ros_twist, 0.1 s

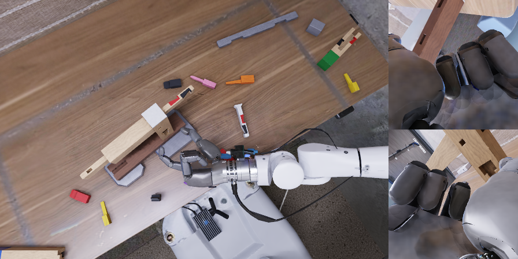R 509 -12 131, 99 17 4, 17 -98 -3, 62, tips -28 -128 240, -27 -197 240, -4 -138 138, 19 -142 130, 32 -145 124. L 433 588 144, 87 4 -50, -6 100 -1, 76, tips -59 126 232, -58 212 231, -18 138 131, 4 142 127, 22 145 123. Camera 386 2 768, 18 -11 -98, -54 -84 0

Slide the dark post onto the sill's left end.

right_twist: {linear: {x: 0.000, y: 0.000, z: 0.000}, angular: {x: 0.00, y: 0.00, z: 0.00}}
right_gripper: {position: 0.064}
right_thumb: {thumb_x: 0.000, thumb_y: 0.000, thumb_z: 0.000}
right_index: {index_x: 0.000, index_y: 0.000, index_z: 0.000}
right_middle: {middle_x: 0.000, middle_y: 0.000, middle_z: 0.000}
right_ring: {ring_x: 0.000, ring_y: 0.000, ring_z: 0.000}
right_little: {little_x: 0.000, little_y: 0.000, little_z: 0.000}
left_twist: {linear: {x: 0.045, y: 0.094, z: -0.059}, angular: {x: -0.01, y: 0.00, z: 0.19}}
left_gripper: {position: 0.078}
left_thumb: {thumb_x: 0.000, thumb_y: 0.000, thumb_z: 0.000}
left_index: {index_x: 0.000, index_y: 0.000, index_z: 0.000}
left_middle: {middle_x: 0.000, middle_y: 0.000, middle_z: 0.000}
left_ring: {ring_x: 0.000, ring_y: 0.000, ring_z: 0.000}
left_little: {little_x: 0.000, little_y: 0.000, little_z: 0.000}
